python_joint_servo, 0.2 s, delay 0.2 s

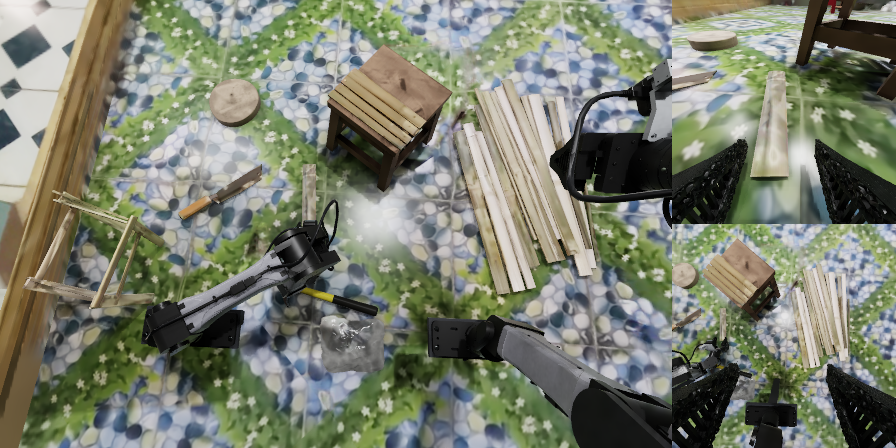R joints -13 77 99 -85 -6 -13, 272 -352 608, 45 1 -89, 2 -100 0, 94. L joints -57 184 63 81 -51 -34, 294 91 45, 91 2 -42, 3 -100 2, 72. Camera 81 -17 1005, 22 3 -97, 4 -100 -2
right.servo_j([-0.231, 1.352, 1.729, -1.488, -0.110, -0.228])
right.gripper.move(0.094)
left.servo_j([-0.999, 3.218, 1.095, 1.421, -0.894, -0.596])
left.gripper.move(0.072)

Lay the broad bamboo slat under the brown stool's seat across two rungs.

left.servo_j([-0.990, 3.300, 1.156, 1.397, -0.894, -0.613])
